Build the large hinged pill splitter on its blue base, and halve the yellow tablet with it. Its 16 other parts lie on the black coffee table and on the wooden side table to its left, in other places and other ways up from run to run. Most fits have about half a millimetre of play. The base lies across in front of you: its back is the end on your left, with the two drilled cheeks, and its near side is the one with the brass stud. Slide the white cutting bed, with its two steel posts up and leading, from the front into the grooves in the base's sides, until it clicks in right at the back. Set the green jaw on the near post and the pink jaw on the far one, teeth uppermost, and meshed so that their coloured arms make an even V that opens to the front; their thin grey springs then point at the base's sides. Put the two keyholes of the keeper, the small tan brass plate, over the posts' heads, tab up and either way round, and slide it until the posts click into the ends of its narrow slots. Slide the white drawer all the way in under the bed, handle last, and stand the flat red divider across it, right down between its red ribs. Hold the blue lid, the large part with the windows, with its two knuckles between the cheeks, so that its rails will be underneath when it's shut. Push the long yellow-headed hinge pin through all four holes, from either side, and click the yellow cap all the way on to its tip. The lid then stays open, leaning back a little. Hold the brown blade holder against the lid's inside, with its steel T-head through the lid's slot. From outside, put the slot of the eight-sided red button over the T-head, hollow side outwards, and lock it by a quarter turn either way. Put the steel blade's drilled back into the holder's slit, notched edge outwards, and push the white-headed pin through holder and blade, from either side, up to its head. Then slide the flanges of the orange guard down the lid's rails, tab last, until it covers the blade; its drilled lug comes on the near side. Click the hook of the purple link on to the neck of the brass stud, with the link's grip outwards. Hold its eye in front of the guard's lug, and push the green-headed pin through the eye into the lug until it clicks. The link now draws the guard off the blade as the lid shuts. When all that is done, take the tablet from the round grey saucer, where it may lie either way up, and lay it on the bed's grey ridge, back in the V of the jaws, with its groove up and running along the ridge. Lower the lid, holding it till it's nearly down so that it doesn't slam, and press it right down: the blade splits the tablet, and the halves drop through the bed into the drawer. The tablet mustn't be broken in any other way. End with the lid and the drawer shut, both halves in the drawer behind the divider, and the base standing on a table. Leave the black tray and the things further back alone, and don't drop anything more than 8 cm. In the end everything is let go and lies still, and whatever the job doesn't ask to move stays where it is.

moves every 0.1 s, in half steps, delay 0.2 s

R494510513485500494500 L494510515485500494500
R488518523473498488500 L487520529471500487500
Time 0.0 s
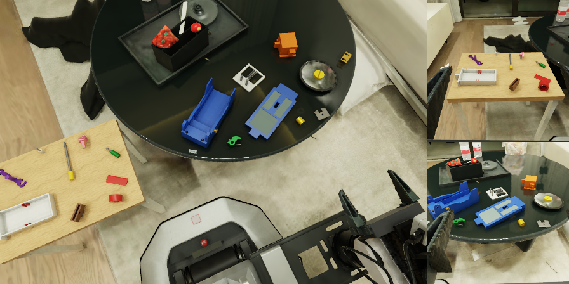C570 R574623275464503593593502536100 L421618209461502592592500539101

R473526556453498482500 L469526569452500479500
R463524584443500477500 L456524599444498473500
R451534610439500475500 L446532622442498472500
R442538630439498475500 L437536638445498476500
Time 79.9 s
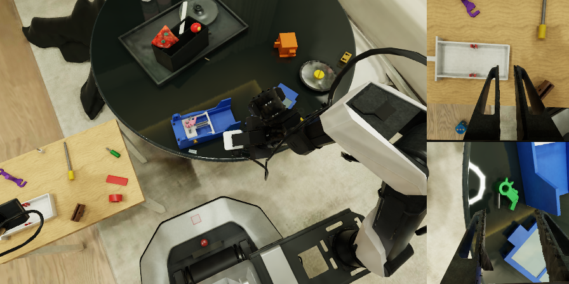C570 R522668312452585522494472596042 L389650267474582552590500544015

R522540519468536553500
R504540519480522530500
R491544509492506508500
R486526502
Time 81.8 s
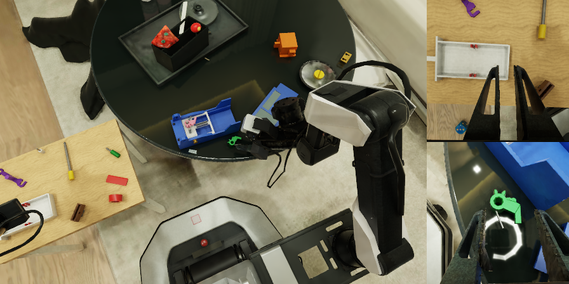C570 R520678316426563522527499596042 L389650267474582552590500544015

R488514501
R488514501
R489512500
R491512500498500499500
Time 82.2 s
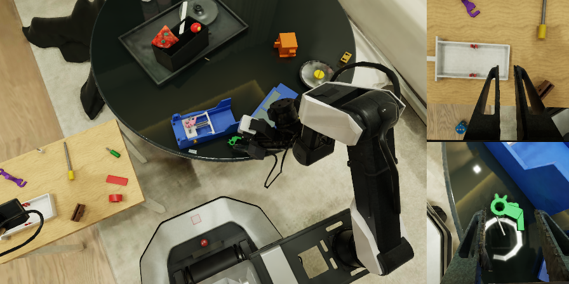C570 R519680317426563522528499596042 L389650267474582552590500544015

R496508500
R498504499
hold
hold
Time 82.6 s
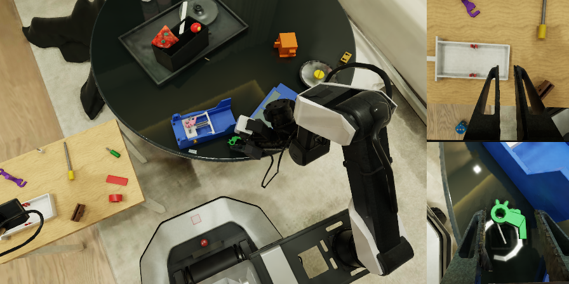C570 R517681317426563522528499596042 L389650267474582552590500544015

R501502498498500499476
R501502498498500499476
R500502500500500500486
R500502500500500500488
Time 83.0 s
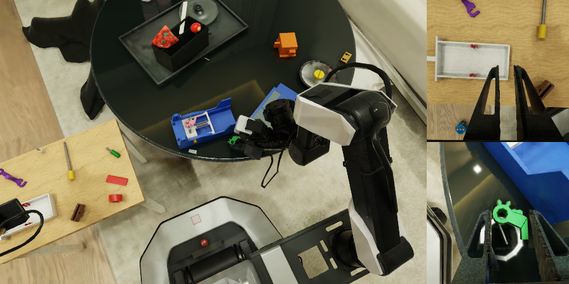C570 R517681317426564522528499596031 L389650267474582552590500544015

R501502498498500499489
R501502498498500499489
hold
hold
hold
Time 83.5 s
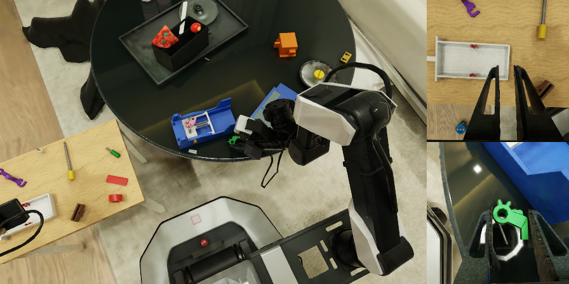C570 R517681317426564522528499596030 L389650267474582552590500544015

hold
R500488500
R500474500
R498444490501506498490
R494416484503514497490
R466396487505524498490
R441392496504534500490
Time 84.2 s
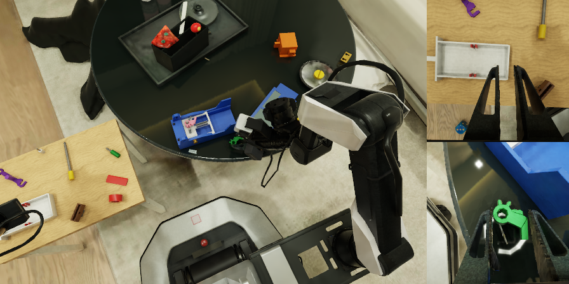C570 R517677315429567523532502595030 L389650267474582552590500544015

R405416512509534504490
R382440529510532507490
R374480534508526508490
R375508534505520509490
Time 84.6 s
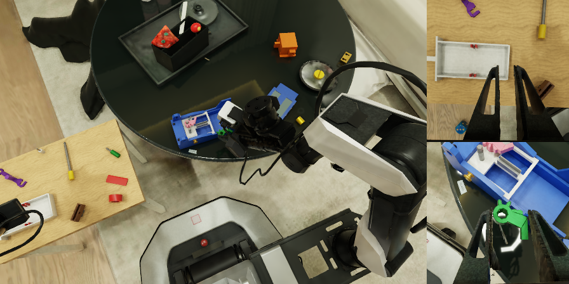C570 R506661317439567542556499583030 L389650267474582552590500544015

R418528523504510506490
R460534511
R490522502
R496502505
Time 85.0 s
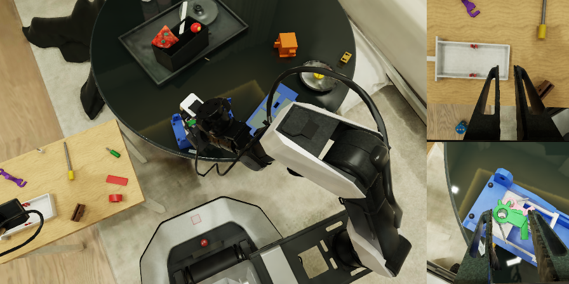C570 R486662322442563551565500576030 L389650267474582552590500544015

R498492505
R498492505
R498492505
R498492504
R498494504
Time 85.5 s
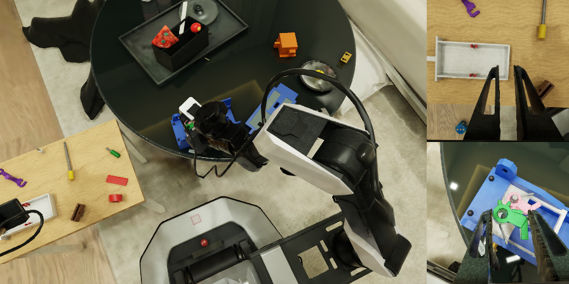C570 R486665322442565550565499576030 L389650267474582552590500544015

R499496502
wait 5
R504498502493500495490
R507498503490498489490
R504494506488496488490
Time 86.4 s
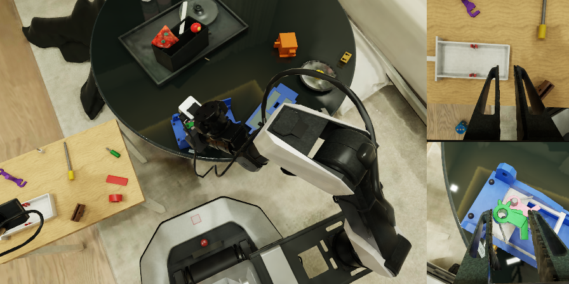C570 R486664322443564550566499575030 L389650267474582552590500544015

R502492505488496488490
R501496503492498492490
hold
hold
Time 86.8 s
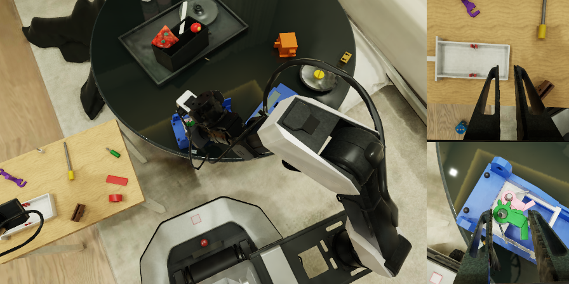C570 R487664323448573545565500576030 L389650267474582552590500544015

hold
hold
hold
hold
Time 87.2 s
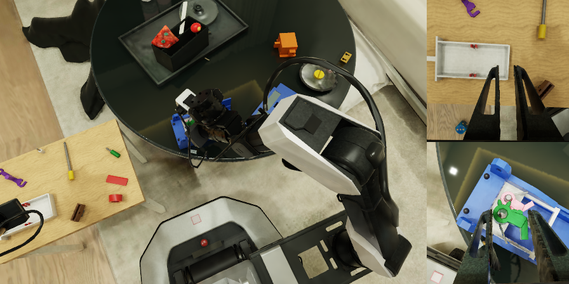C570 R487663323448573544565500576030 L389650267474582552590500544015

R499506497498498499490
R498512495498496499490
R499510497
R503506499
R503504499
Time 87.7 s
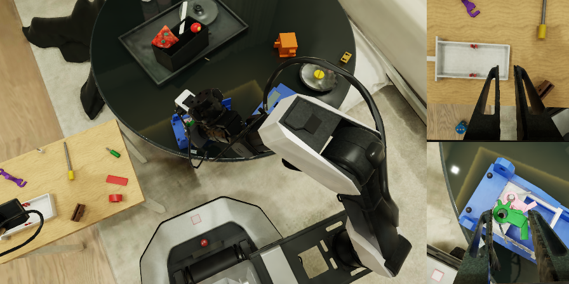C570 R486664323447573543563501577030 L389650267474582552590500544015

hold
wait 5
R497506497
R496510494501502498490
R498514495
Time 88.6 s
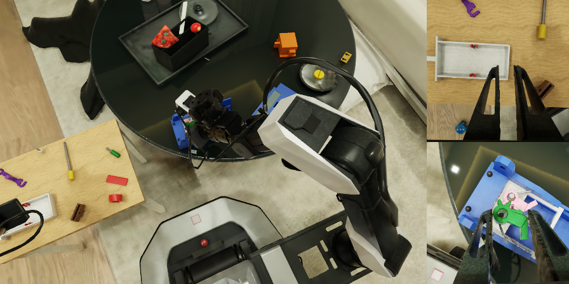C570 R486664323447573543563501577030 L389650267474582552590500544015

R500512496
R502512496
R502514496
R502512496
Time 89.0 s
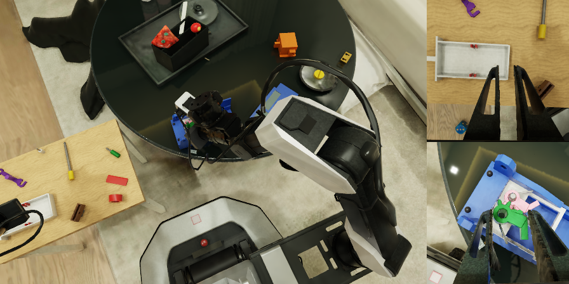C570 R486665323447573544564500577030 L389650267474582552590500544015

R502508496
R502506496
R502506496
R502506496
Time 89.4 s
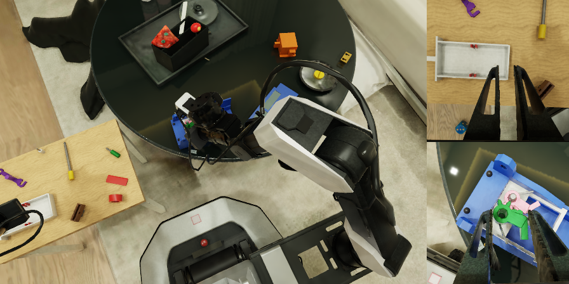C570 R486666323447573544564500577030 L389650267474582552590500544015

R502506496
R502506496
R502506496
R502504496
R502502496
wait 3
R498506499500498500508
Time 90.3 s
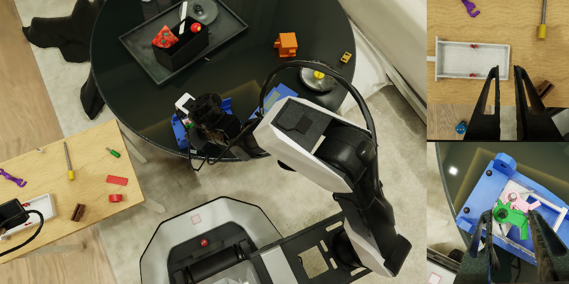C570 R486667323447573544564500577030 L389650267474582552590500544015

R496510500
R498516499
R498516499498498499500
R501520498
R500500500500500500500
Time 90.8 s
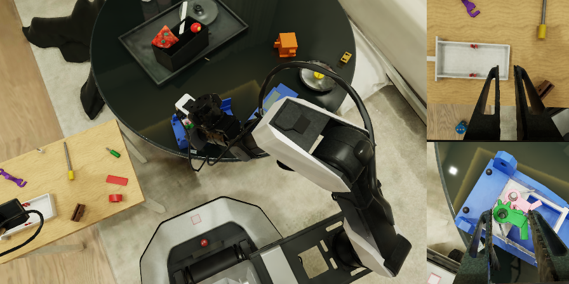C570 R486667323447573544564500577031 L389650267474582552590500544015

hold
hold
hold
hold
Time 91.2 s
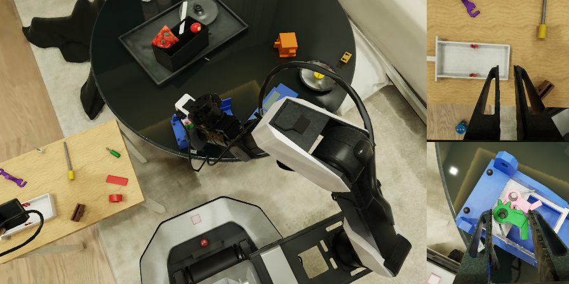C570 R486667323447573544564500577031 L389650267474582552590500544015

R501508498
R501514498499498497500
R503518497
R503524497
R504526495497498497500
R506530496496498494500
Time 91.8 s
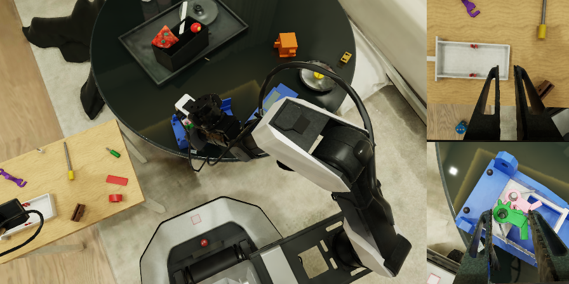C570 R486668323447572544564500577031 L389650267474582552590500544015

R500500500500500500500
hold
hold
hold
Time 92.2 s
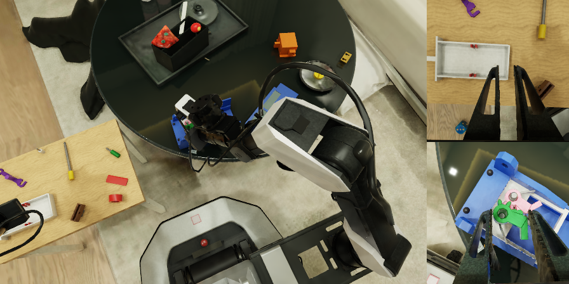C570 R486668323447572544563499577031 L389650267474582552590500544015

R501510498
R501516498497500497500
R503520499495500496500
R503524499495502496500
R503530497
R504534495
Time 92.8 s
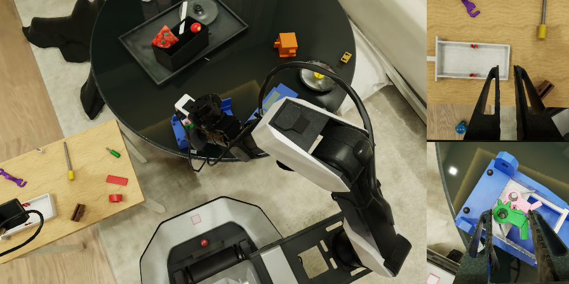C570 R486668323447572544563499577031 L389650267474582552590500544015

R506540496
R500500500500500500500
R500500500
hold
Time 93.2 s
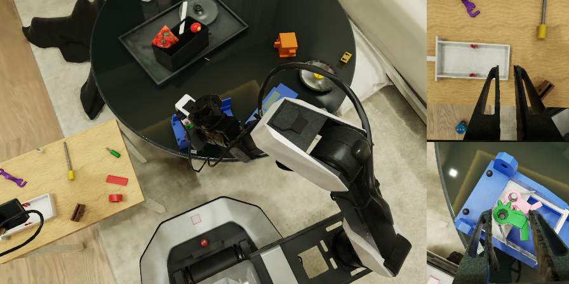C570 R486668323447572545564499577031 L389650267474582552590500544015

hold
hold
hold
R499498502
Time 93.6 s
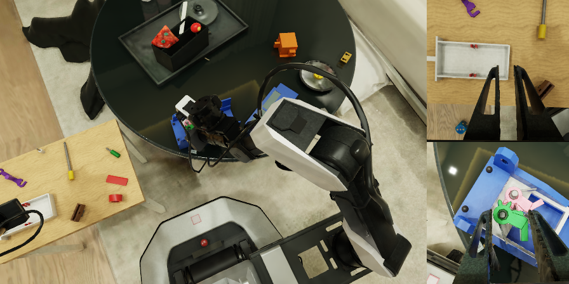C570 R486669323447573544564499577031 L389650267474582552590500544015

R498504504
R498510504498500499500
R500514504
R500510504497500501500
R501510503
R502512501
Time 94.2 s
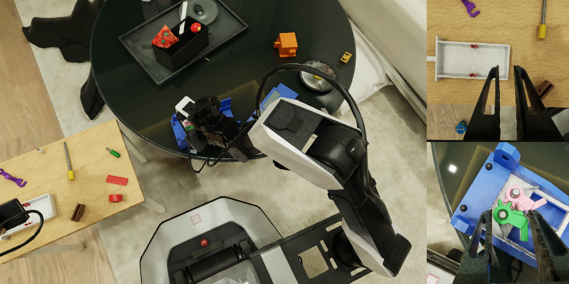C570 R486671323448574543564500577031 L389650267474582552590500544015

R502512501
R503512499
R503516497
R506522496
